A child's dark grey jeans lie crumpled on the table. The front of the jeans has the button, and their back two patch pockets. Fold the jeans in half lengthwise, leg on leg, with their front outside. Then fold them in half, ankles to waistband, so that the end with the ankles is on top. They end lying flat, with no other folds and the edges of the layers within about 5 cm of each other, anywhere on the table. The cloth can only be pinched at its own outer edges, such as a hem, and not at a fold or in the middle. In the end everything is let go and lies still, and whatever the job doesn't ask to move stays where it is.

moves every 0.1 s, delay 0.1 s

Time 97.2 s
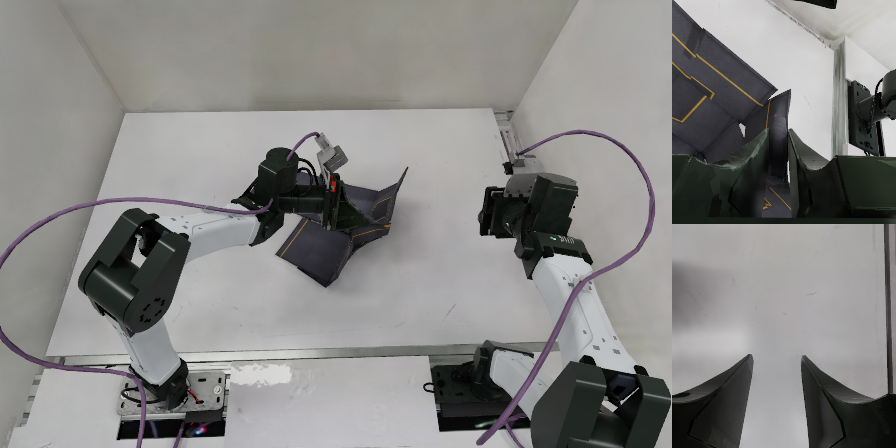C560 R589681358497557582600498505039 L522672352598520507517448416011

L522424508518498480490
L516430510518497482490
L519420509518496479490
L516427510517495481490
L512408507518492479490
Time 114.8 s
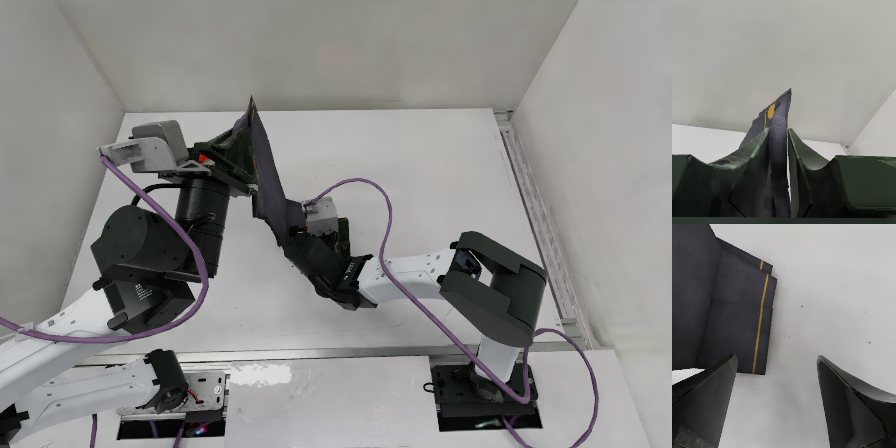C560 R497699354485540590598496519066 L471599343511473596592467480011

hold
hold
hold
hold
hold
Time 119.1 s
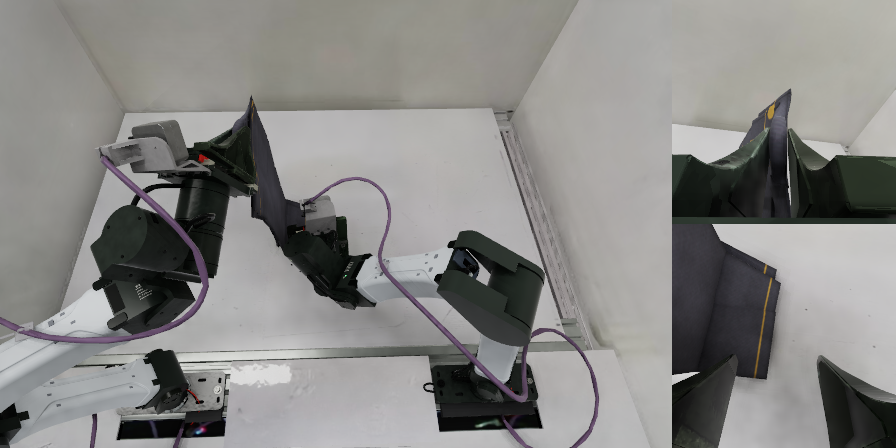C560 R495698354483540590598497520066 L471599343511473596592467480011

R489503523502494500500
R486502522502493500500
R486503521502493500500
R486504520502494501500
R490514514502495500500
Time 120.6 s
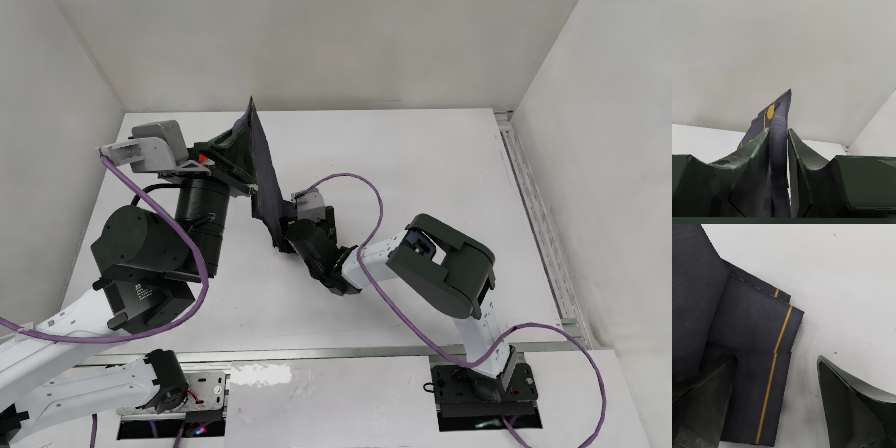C560 R488710368474535590596499528066 L471599343511473596592467480011

R508522496498499497500
R508519496498500497500
R509517496498500497500
R509515495498500497500
R509514495498500497500
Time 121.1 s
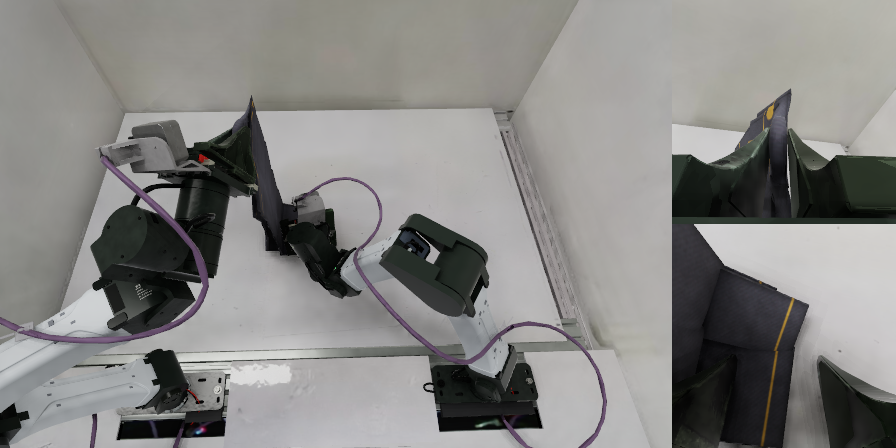C560 R487712368474535590596499528066 L471599343511473596592467480011

R509515495498500496500
R510515495498500496500
R509514496498500496500
R507511496498500496500
R506510497498500496500
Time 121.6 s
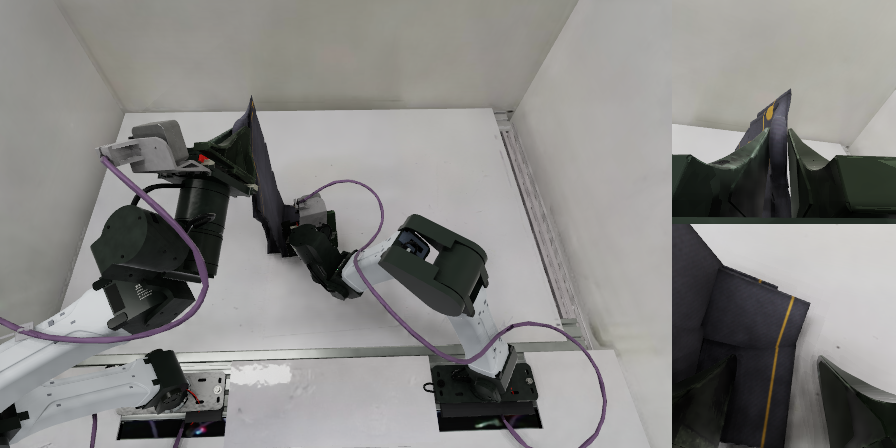C560 R488713368474535590596500528066 L471599343511473596592467480011

R505510497498500496500
R505509497498500496500
R505509497498500496500
R505509497498500496500
R505509497498500496500
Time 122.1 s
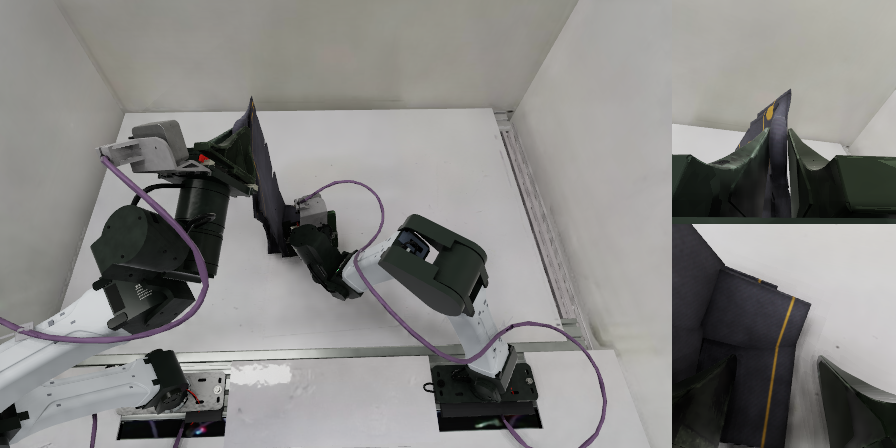C560 R488713368474534590596500528066 L471599343511473596592467480011

R505509497498500496500
R505509497498500496500
R505508497498500496500
R505508497498500497500
R505508498498500497500
R504507498498500497500
R503507498498500497500
R504506498499500497500
R503506498499500497500
R503506498499500497500
R503506498499500497500
R503506498499500497500
R503506498499500497500
R503506498499500497500
R503506498499500497500
R503506498499500497460
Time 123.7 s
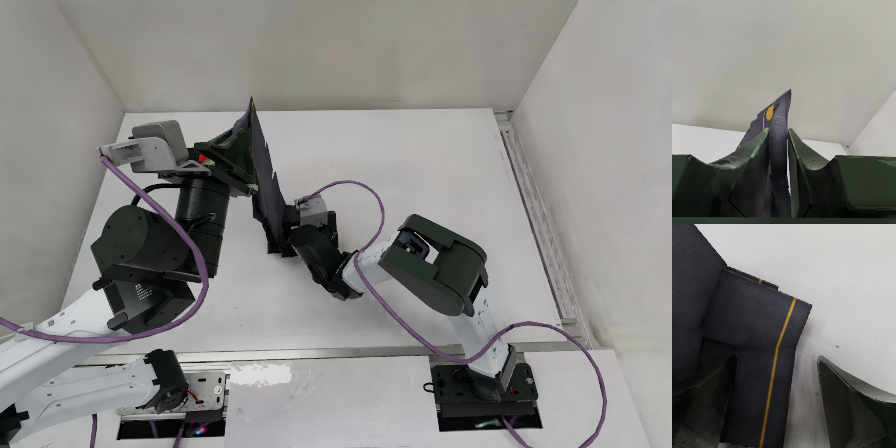C560 R488713368474534590596500528066 L471599343511473596592467480011

R503506498499500497460
R504506498499500497460
R504507498498499496467
R504507498498499496469
R505507498498500496484
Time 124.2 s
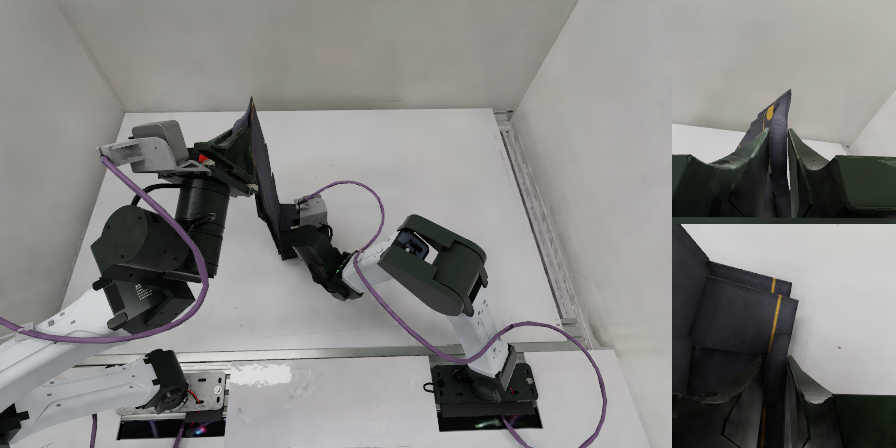C560 R488713368473534590596500528017 L471599343511473596592467480011

R505507498498500497489
R504506498498500497489
R504506498498500498489
R504506498498500498490
R504506498498500498490
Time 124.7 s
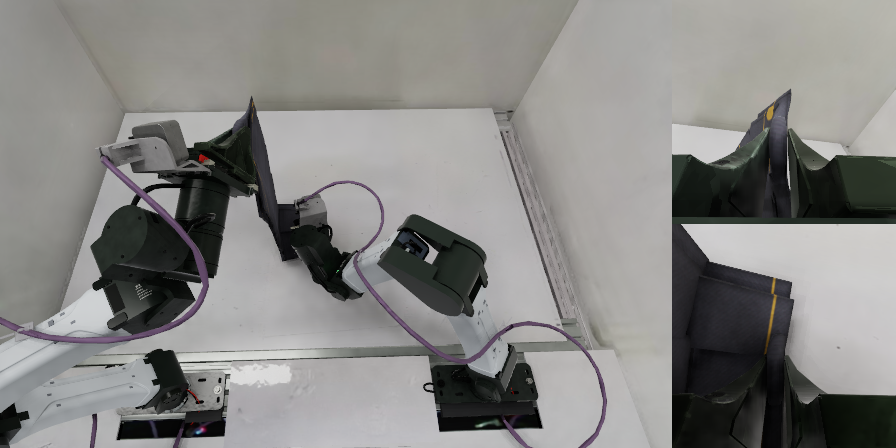C560 R488713368473534590596499529012 L471599343511473596592467480011

R504506498498500498490
R504506498498500498490
R504506498498500498490
R504506498498500498490
R504506498498500498490
R504506498498500498490
R519505499498500498490 L501502502499501499490
R534504499498501498490 L503503505498502497490
R547501500498501498490 L504505506497503496490
R540500501 L505505506497503496490
R538500502 L507507507496503496490
R538499502 L509508507495504496490
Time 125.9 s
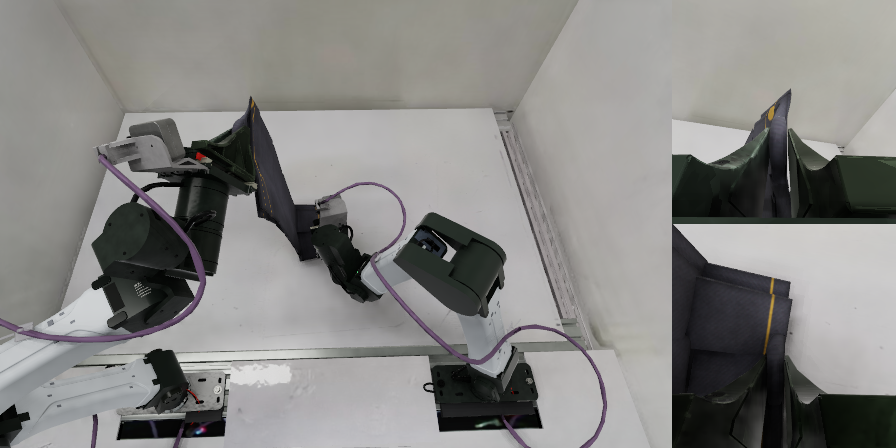C560 R499713367476535591596499526012 L470600343510475596591463480011

R545497501 L510510508494504496490
R537496502 L509510507495504497490
R535495502500500499490 L509512507495504497490
R533494502 L509515508494504496490
R541493501 L509517509493504495490
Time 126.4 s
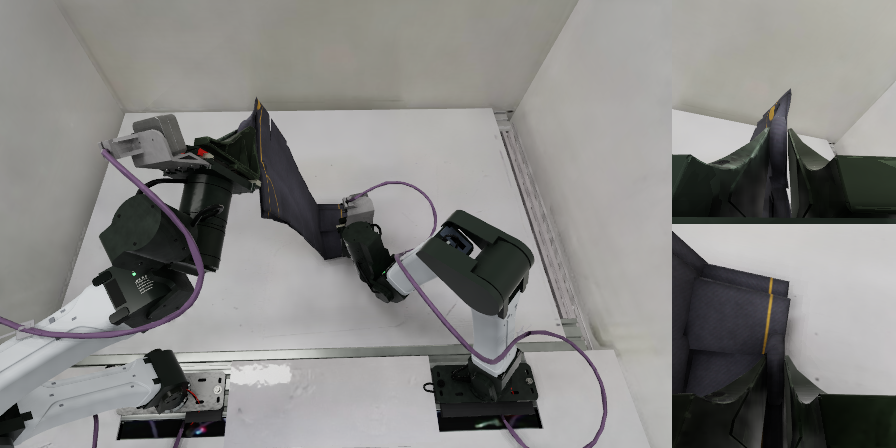C560 R515713368477536590597498526012 L472602345511479597588456480011

R535492503 L508516508494503497490
R534491503 L509519508494503497490
R531490503 L508521508493503496490
R538489502501498501490 L508525510492503495490
R531488503 L508525509492503497490
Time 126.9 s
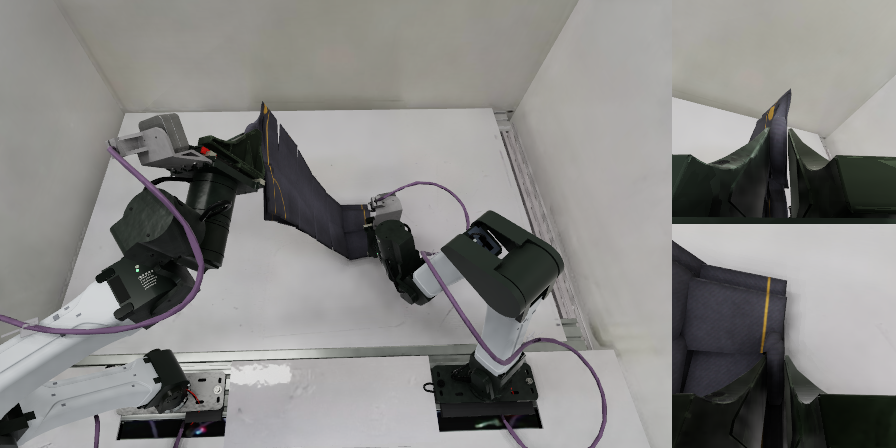C560 R529713368478537590597497525012 L473605347512482598584450480011

R528487503502498502490 L508530509492503497490
R527486504503497502490 L509535509491503496490
R535484504503498503490 L508540510491502495490
R527484505504498503490 L507538509491501497490
R526482505504497503490 L507542510491501497490
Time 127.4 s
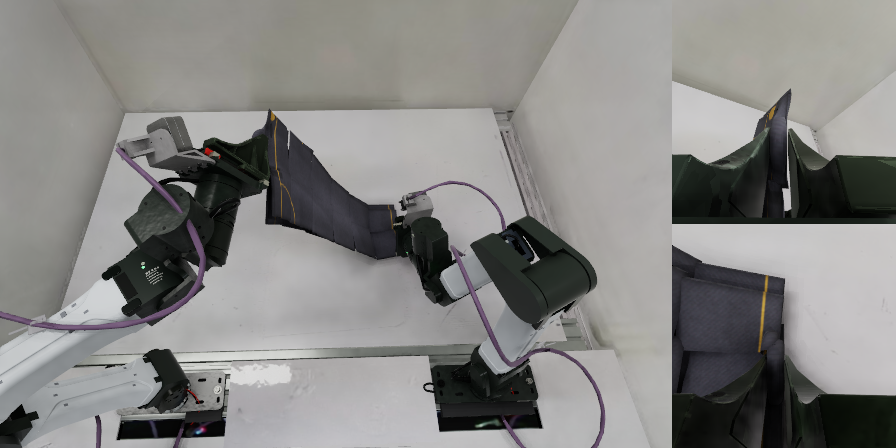C560 R548713368482540590598496521012 L474612349514488598579441482011

R525481506505496503490 L507543510491501496490
R534479507505497503490 L506550511491501495490
R526479508506498503490 L506542509492501496490
R524478508506497503490 L506543509493501494490
R523476509507495503490 L505543509493501492490
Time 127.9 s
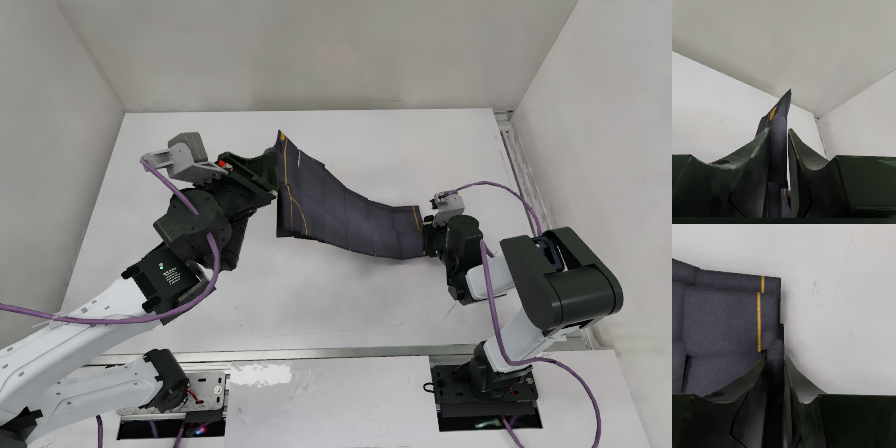C560 R563713367484542589598497519012 L476624352515496599576436486011

R530474509507496503490 L505551511493500492490
R534473510508497503490 L505557512492500492490
R529472511509496503490 L506556511492500491490
R526472511509494502490 L504554510493500490490
R515471512510494502490 L502539507495499491490
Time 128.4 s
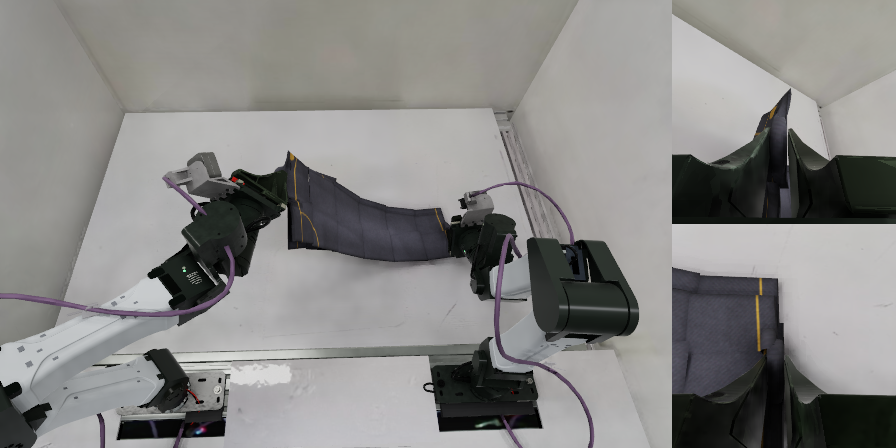C560 R577713366486545588599498516012 L478639355515503599571430491011

R514468515511495501490 L502539507496499491490
R514467518511495501490 L502540507496499491490
R521465519511496501490 L501549508495499491490
R520465520512498500490 L500544506495499493490
R518465520512498499490 L500542505496499493490
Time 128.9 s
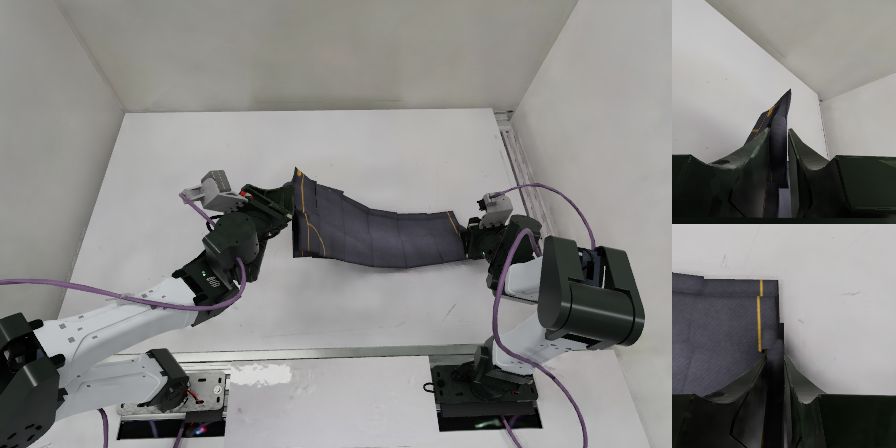C560 R586713365483546587598501519012 L479654357516508598564424496011

R515464520512497499490 L500540505497498491490
R520463521513498498490 L499547507496498491490
R520463521513499498490 L497542505496498493490
R518462522514499497490 L497540505496498493490
R516460523514498497490 L498537504498498492490
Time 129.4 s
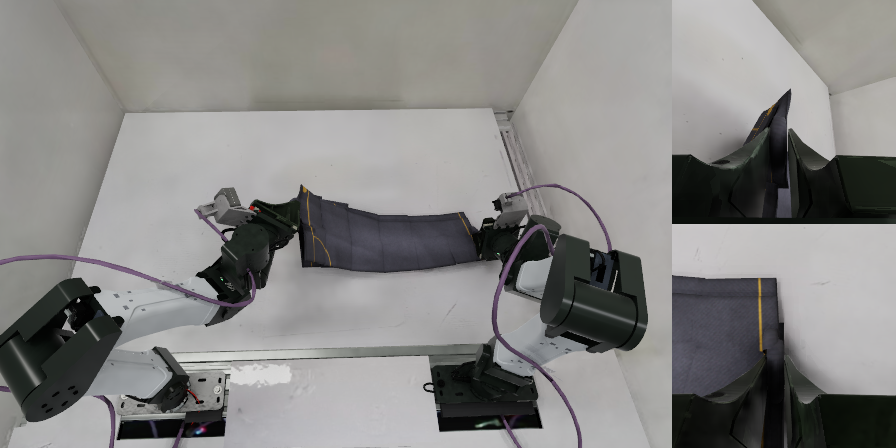C560 R593713364483547587598503517012 L481671360516514598559420502011

R519459524514499497490 L498546505497498492490
R518459525515499497490 L496541502497498494490
R515455525515499496490 L495539502497498495490
R513452526516498495490 L496531502499498496490
R513450526516499495490 L496535502498498497490
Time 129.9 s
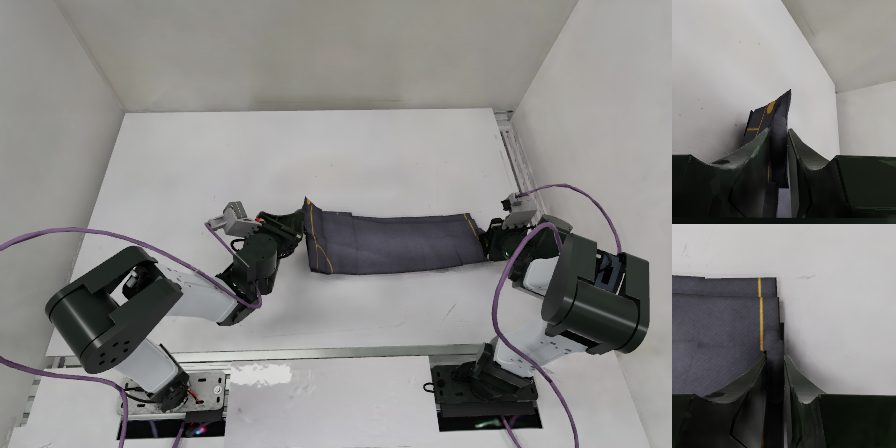C560 R597713363482549585598506517012 L482686362516517597553415506011

R513449526517499494490 L494534500497498499490
R511445527518499494490 L493528499497498501490
R509442529519499493490 L492522498498498503490
R508439530520499493490 L492523497498498505490
R509438532521499493490 L492523497497498506490
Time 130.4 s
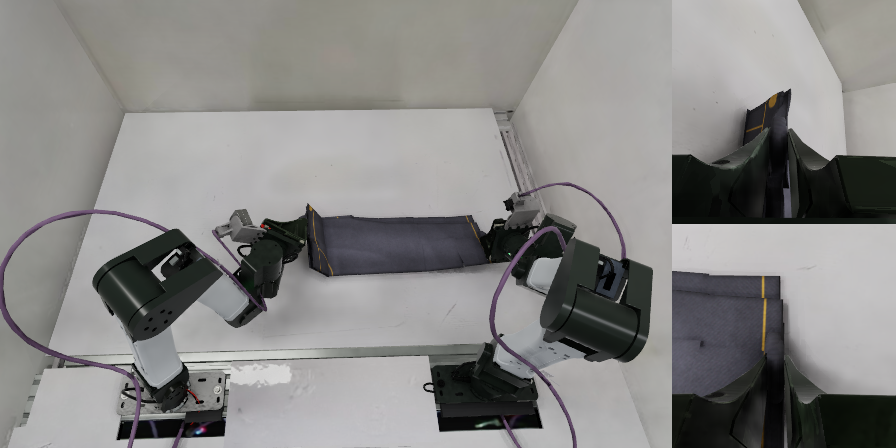C560 R597713361481552584598509517012 L483694363516518597552415507011

R511438534522499492490 L492519497497498505490
R512438537523499492490 L492514497498498505490
R513439538524499491490 L492511497498498505490
R513439538524499491490 L492511497498498505490
R513439538524499491490 L492512497498498505490
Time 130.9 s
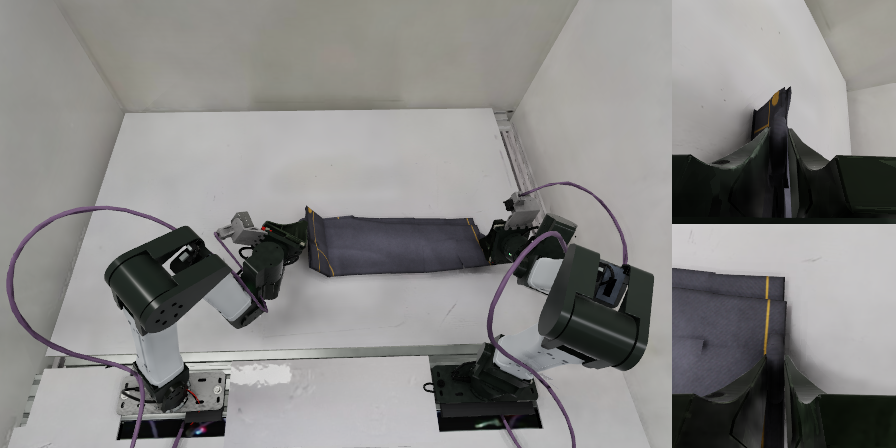C560 R596713359480554582598511516012 L483697363516519597553415508011

R513439538524499491490 L492512497498498505490
R512439537524499491490 L492514497498498506490
R510447530521499492490 L493515497498499506490
R505459522517499494490 L495514497498499505490
R502469517513499496490 L496513498498499504490
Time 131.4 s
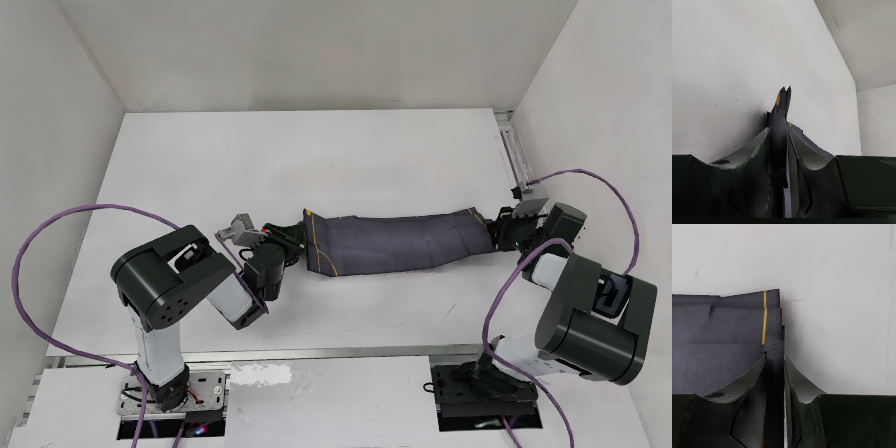C560 R599703365483546587598504517012 L482700362514521597556418510011

R502471516512499497490 L497511498498499504490
R502473515512499497490 L497507499499499503490
R502474515511499497490 L497504499
R501476515511499497490 L498503500
R501476515511499497490 L498502500
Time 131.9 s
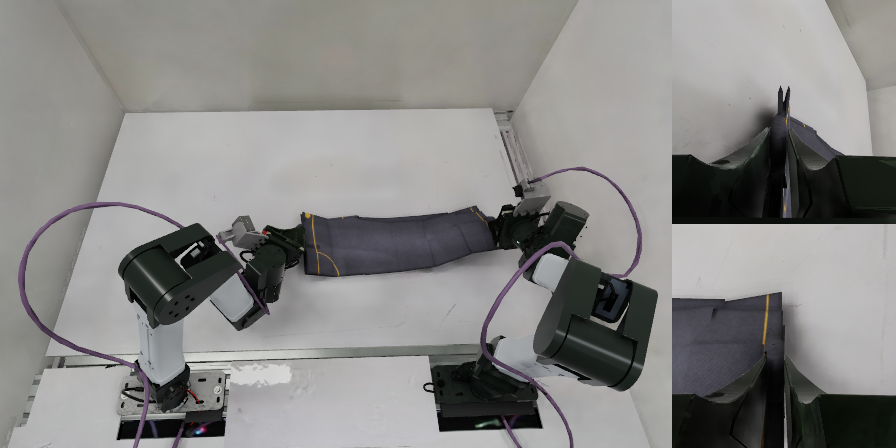C560 R599701365483545588598503517012 L481703362513523597558419511011

R502476515511499497490 L498502500
R502476515511499497490 L498501500
R502477515511499496490
R502479514510499496490
R502483512509499497490
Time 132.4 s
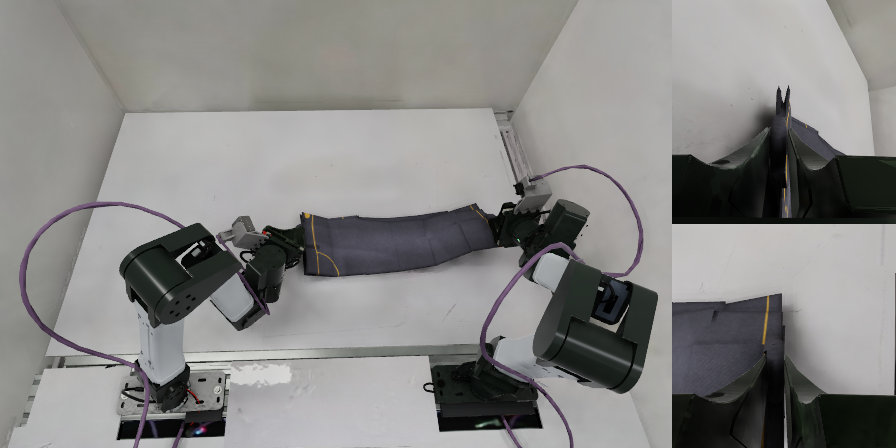C560 R599699366483543589598503517012 L481703362512523597559420511011

R504487509507500497490
R503490506506500498490
R503494504504500498490
R502497502
hold
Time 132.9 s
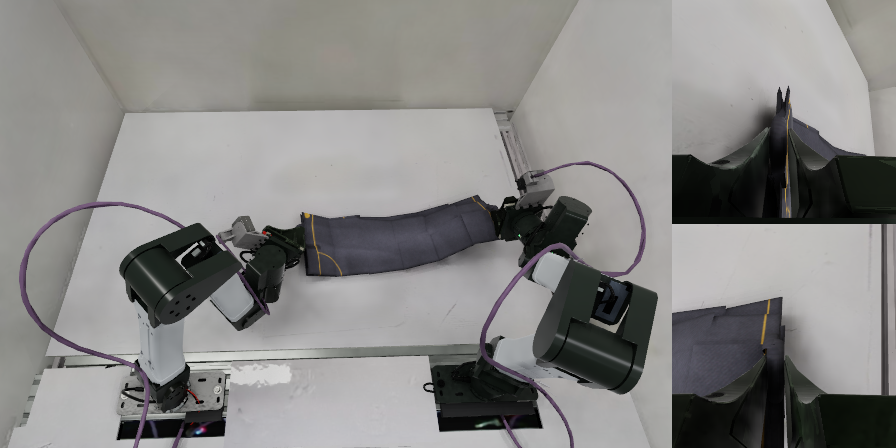C560 R599695369484537591598499518012 L481703362512523597559420511011

R501503498
R500504498
R500504498
R500504498
R500504498
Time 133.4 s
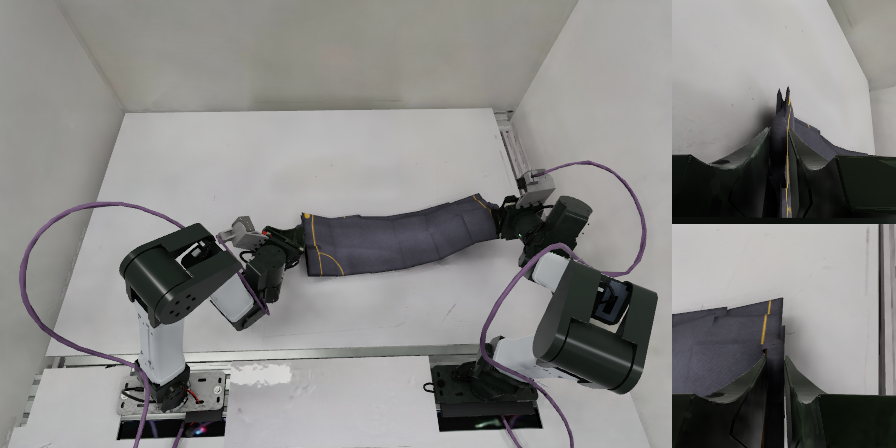C560 R599694370484536592598498518012 L481703362512523597559420511011

R500504498
R499504498
R500504498
R500504498
R499504498
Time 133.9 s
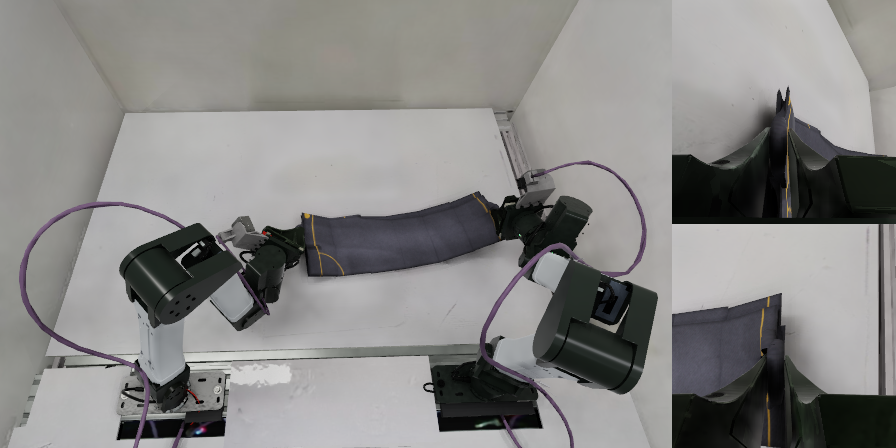C560 R599694370484536592598498518012 L481703362512523597559420511011

R490492496499500498490 L500500500500500500529
R482480495499500496490 L499500500500500500529
R475468493500501493490 L499499500500500500526
R480473493500502494490 L499499499
R483476493499503492490 L497497499500501501500
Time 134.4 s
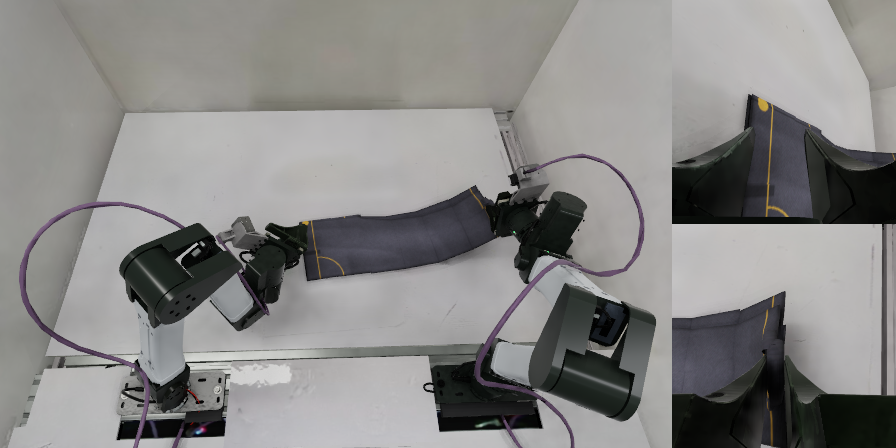C560 R593687369482534593598493521012 L481703362512523597559420512039

R485479494497505491490 L493495498499501503500
R480473494497505488490 L491492498499501504500
R486473496499504489490 L493489500
R487473496500505487490 L487484499499502505500
R487477494499507485490 L480484497497503509500
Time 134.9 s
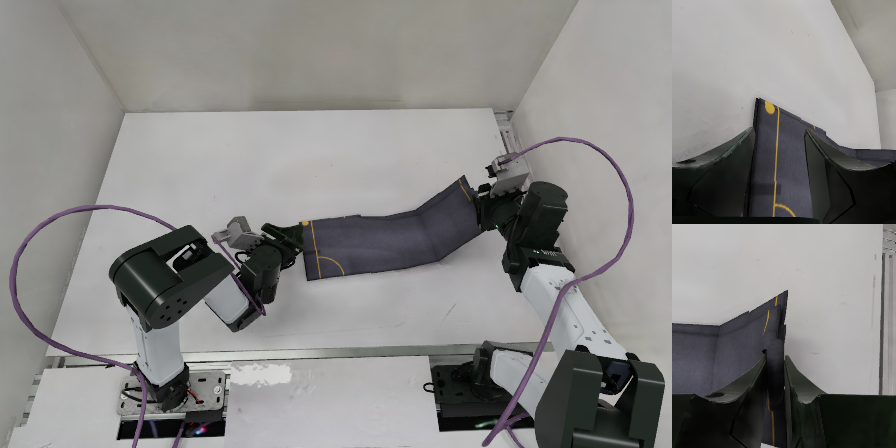C560 R583676367484533593596483523012 L478702361511524597562422512039

R480475493499506483490 L472482495496503513500
R487477494500505486490 L481487496496503511500
R490476495502507485490 L479491494494505513500
R488479494502508483490 L474497492491507517500
R478477493502507481490 L466494492490507519500
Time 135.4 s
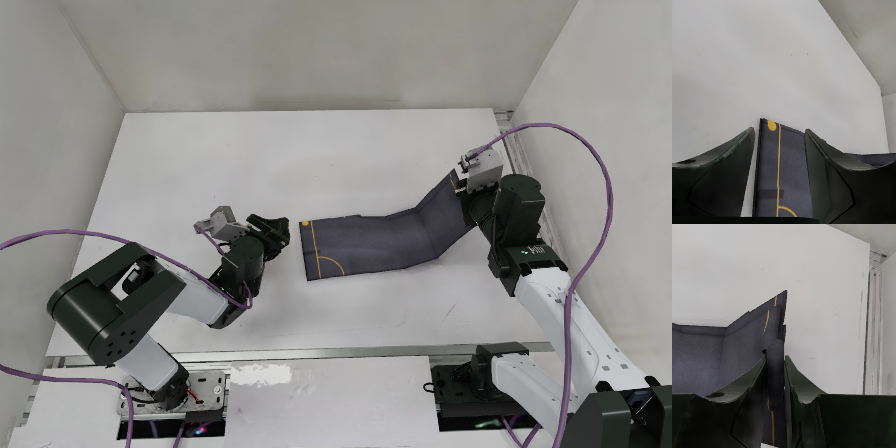C560 R573669365489534593592468523012 L469694361509525596569429513039

R472474492504506479490 L464488492490508519500
R477474493505509479490 L466492491488510520500
R479478493505511478490 L467497490486511520500
R478485493504511478490 L469496491486511520500
R477486493505511478490 L472490493487512519500
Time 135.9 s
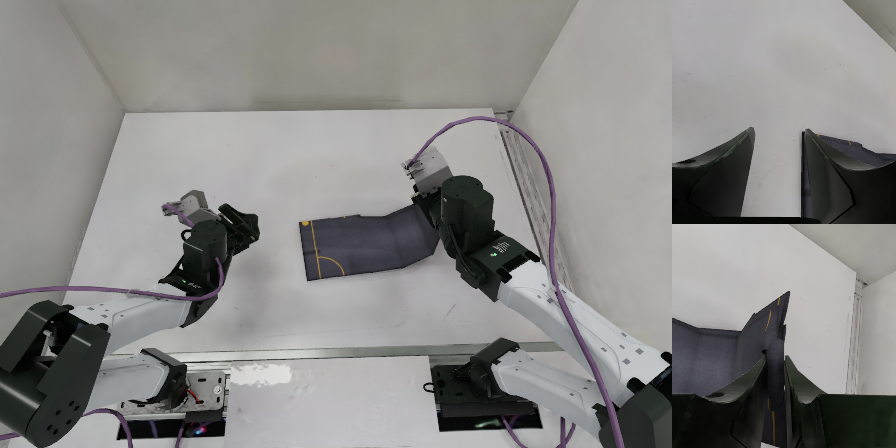C560 R555662362492532594582448525012 L453687360505534594582445516039

R475486493505511479490 L473486494488513518500
R487487496505510484490 L483490494490511513500
R486488496506510485490 L482490493490511513500
R483490495506510484490 L481489493490511513500
R472490494507509483490 L474482494491511514500
